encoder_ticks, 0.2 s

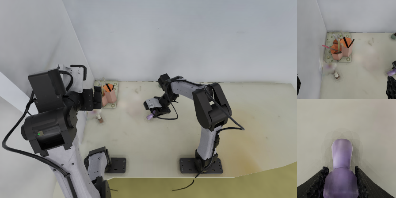R joints 26 110 70 -51 -32 -86, 261 -7 41, -24 47 -85, 93 37 -6, 31. L joints 19 52 98 -87 15 13, 169 244 394, 78 0 -63, -1 -100 -1, 94. Camera -141 44 856, 52 -2 -85, 0 -100 3
2338,3301,2843,1468,1687,1067,31,2264,2637,3163,1063,2220,2192,94

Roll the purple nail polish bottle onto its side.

2284,3293,2791,1536,1486,1025,0,2264,2637,3163,1063,2220,2192,94
